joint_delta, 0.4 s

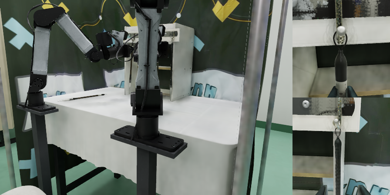R joints 35 82 31 62 30 -7, 375 -139 274, 98 8 17, 8 -100 2, 24. L joints -33 98 48 61 -32 8, 445 113 274, 99 -2 16, -2 -100 -3, 7. Camera -443 -601 237, 81 55 -20, 57 -82 1

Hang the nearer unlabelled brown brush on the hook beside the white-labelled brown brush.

L500500500499500497516
